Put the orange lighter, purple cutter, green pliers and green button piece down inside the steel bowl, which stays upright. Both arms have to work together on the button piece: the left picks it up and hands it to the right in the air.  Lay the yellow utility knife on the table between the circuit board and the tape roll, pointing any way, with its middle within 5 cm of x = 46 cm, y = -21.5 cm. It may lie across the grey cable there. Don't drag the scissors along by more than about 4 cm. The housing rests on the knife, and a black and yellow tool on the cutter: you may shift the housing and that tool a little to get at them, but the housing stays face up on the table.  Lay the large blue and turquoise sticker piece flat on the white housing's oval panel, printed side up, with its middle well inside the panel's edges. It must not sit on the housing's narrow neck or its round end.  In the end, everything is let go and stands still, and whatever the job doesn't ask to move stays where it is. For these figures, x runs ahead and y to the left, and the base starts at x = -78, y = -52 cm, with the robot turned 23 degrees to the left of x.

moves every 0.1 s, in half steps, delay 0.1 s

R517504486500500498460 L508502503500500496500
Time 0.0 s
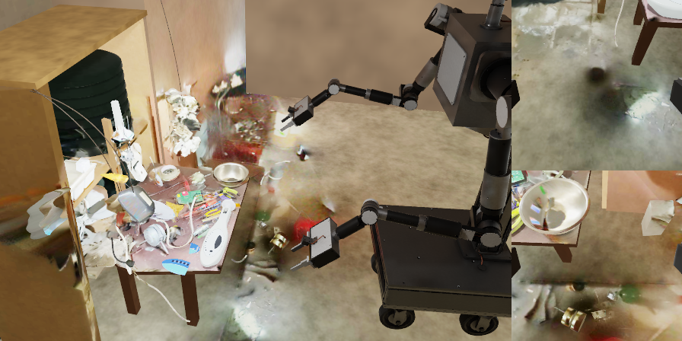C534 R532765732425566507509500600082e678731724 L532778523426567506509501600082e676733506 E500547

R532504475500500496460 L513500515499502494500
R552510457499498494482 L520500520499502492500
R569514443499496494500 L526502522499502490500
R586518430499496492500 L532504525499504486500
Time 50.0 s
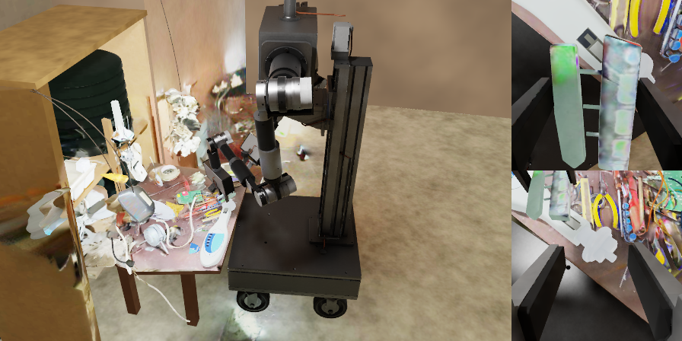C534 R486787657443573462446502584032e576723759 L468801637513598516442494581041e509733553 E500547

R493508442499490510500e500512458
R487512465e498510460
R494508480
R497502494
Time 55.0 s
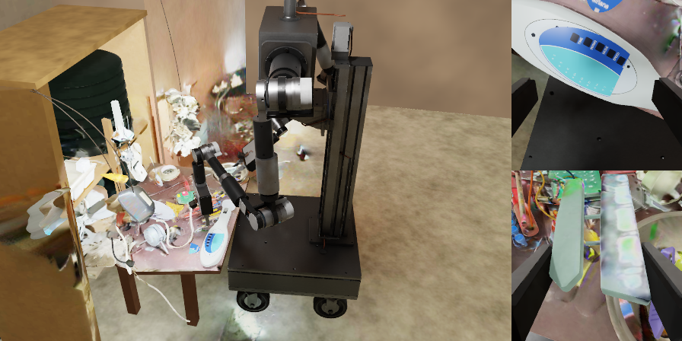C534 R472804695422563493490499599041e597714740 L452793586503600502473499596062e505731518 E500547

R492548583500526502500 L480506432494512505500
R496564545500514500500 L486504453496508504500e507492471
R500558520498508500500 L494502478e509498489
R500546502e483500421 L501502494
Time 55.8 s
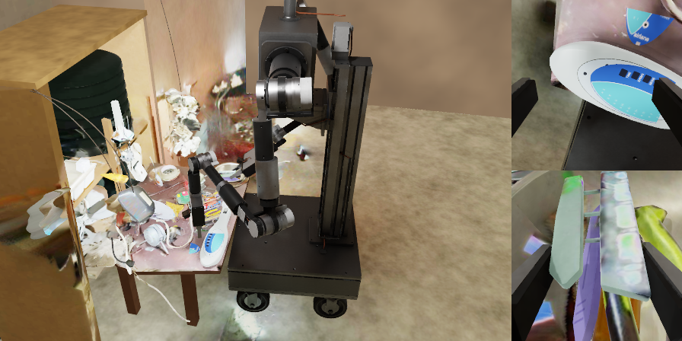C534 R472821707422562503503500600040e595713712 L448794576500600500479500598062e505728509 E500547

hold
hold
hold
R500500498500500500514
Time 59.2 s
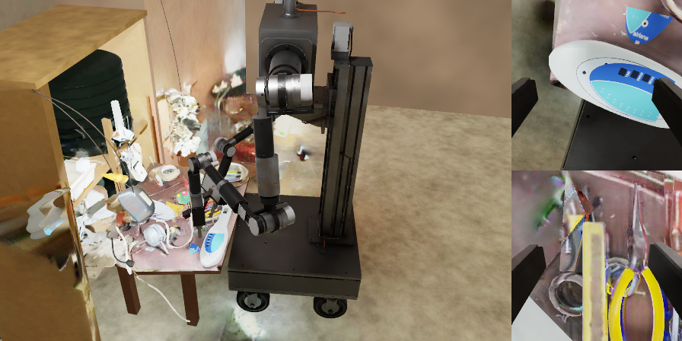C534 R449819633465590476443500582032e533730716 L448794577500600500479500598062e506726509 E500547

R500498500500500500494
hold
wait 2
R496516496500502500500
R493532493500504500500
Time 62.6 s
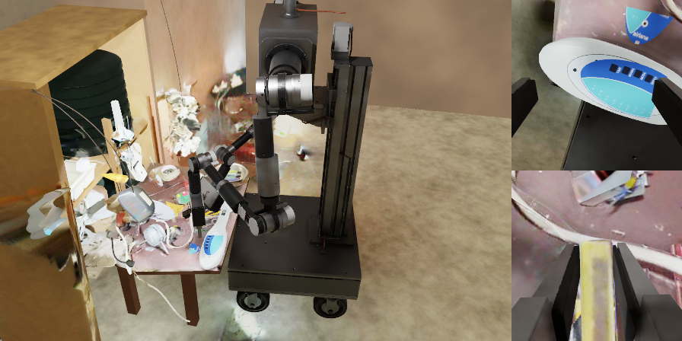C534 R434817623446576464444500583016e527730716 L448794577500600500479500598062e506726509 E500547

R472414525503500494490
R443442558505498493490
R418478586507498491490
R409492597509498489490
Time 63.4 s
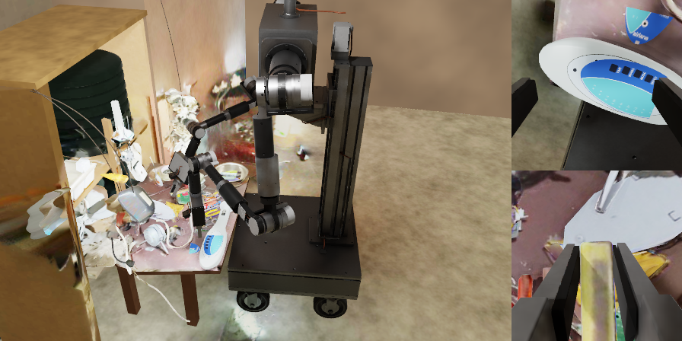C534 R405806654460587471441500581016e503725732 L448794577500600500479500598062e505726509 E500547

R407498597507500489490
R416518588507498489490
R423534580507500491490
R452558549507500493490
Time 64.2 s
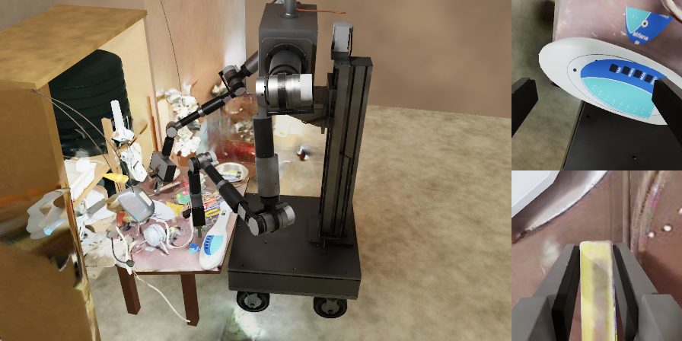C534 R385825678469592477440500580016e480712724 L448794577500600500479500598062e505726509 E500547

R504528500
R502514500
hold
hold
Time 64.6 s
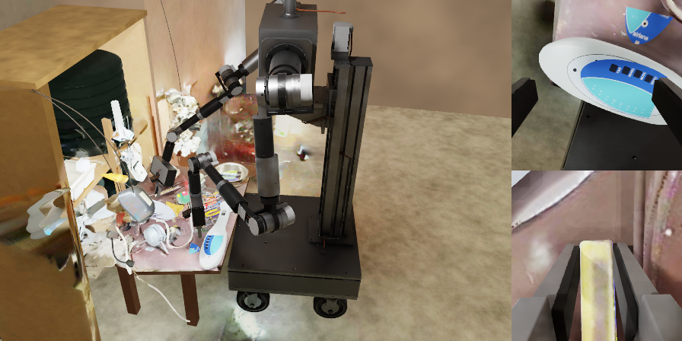C534 R385829678470593477440500580016e478710719 L448794577500600500479500598062e505726509 E500547

hold
R500498498502500500514
R500498500502500500514
R498498498500500500509
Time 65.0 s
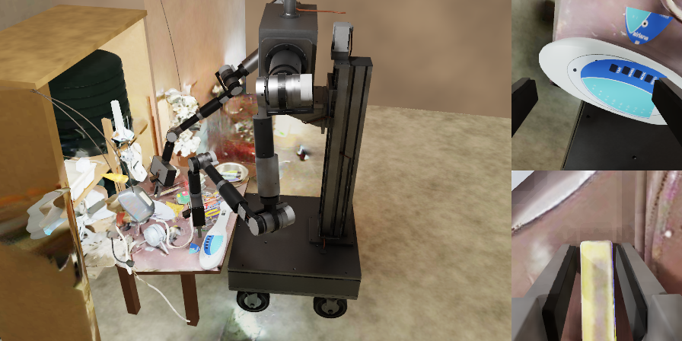C534 R385829677470593478440500580029e478709718 L448794577500600500479500598062e505726509 E500547

hold
hold
hold
R504478502
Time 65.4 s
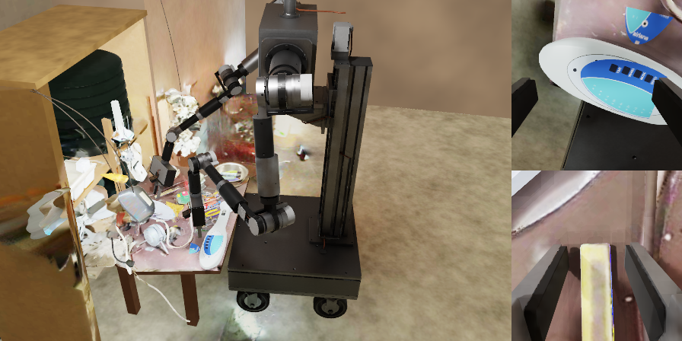C534 R385829677470593478440500580029e479710721 L448794577500600500479500598062e506726509 E500547

R506458503
R507434509
R515418513
R538420523
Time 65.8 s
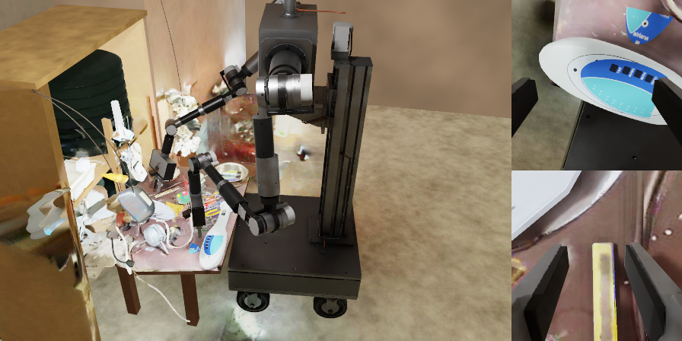C534 R387815677470593477440500580029e486716732 L448794577500600500479500598062e506726509 E500547

R563430534
R586450542
R599468549
R603470549
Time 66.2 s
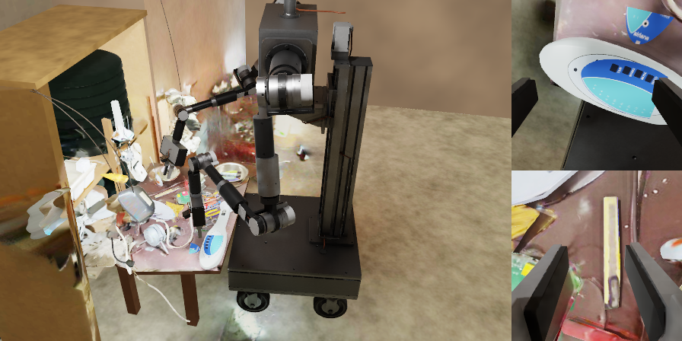C534 R405803685470593477440500580029e501722750 L448794576500600500479500598062e506726509 E500547

R605474551
R590474542
R578480539
R557486529e555502529
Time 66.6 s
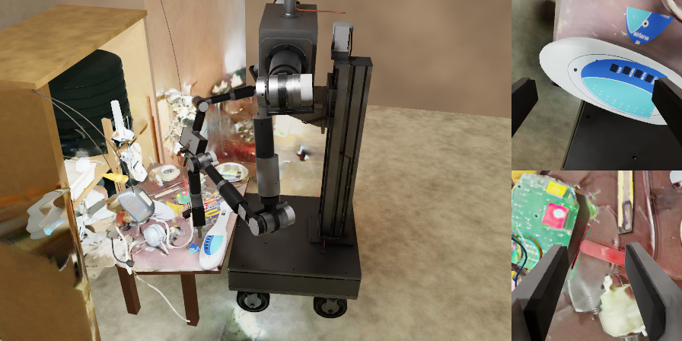C534 R424797694470593477440500580029e517725762 L448794576500600500479500598062e506726509 E500547

R540492520e540502516
R519496510
R504500504
hold
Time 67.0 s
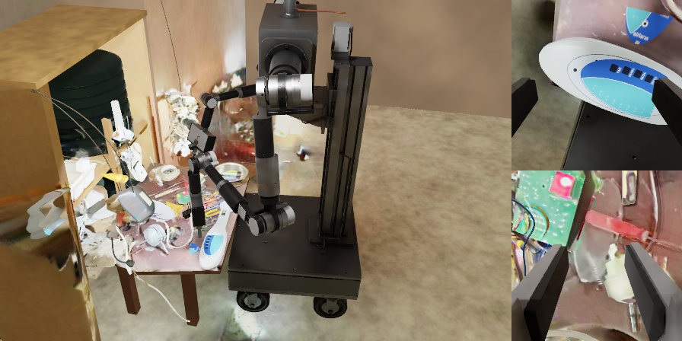C534 R429796696470593477440500580029e523725766 L448794577500600500479500598062e506726509 E500547

hold
hold
hold
hold
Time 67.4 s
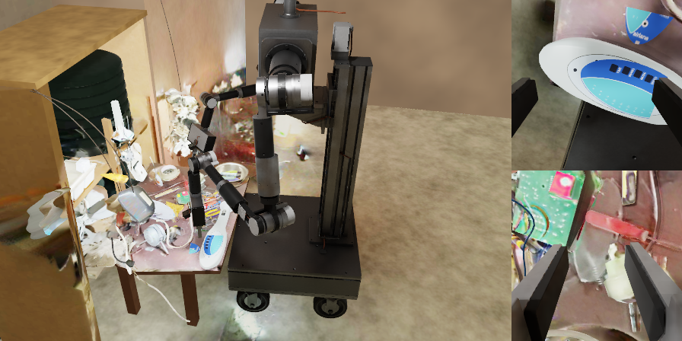C534 R429796696470593477440500580029e523725766 L448794577500600500479500598062e506726509 E500547

hold
hold
hold
hold
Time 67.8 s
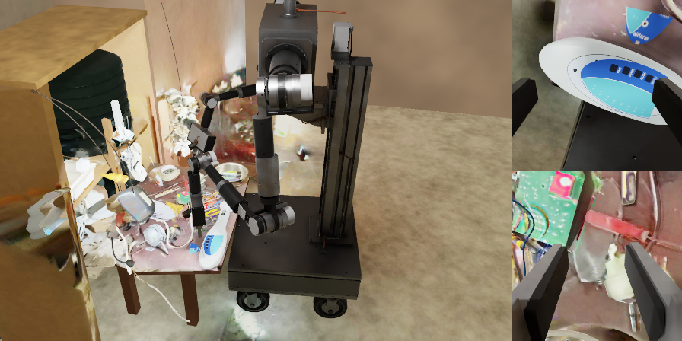C534 R429796696470593477440500580029e523725766 L448794577500600500479500598062e506726509 E500547

hold
hold
hold
hold
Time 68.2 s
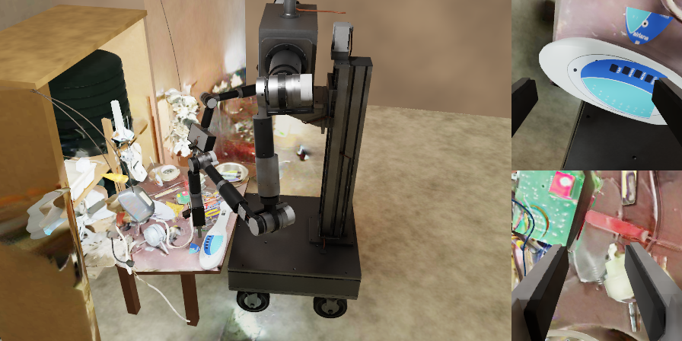C534 R429796696470593477440500580029e523725766 L448794577500600500479500598062e506726509 E500547

done
